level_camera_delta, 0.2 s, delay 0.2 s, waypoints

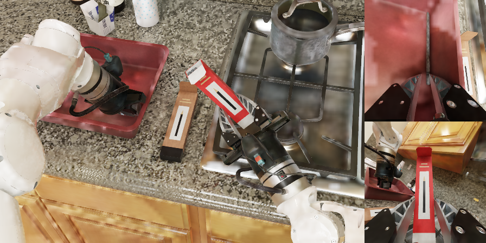R 47 697 567, -48 -20 85, 79 -53 31, 38. L -168 822 650, 37 91 21, 91 -31 -29, 17. Camera 839, -6 79 60, 100 7 0

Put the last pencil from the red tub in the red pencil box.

R500500500500500500486 L490501503506509513501
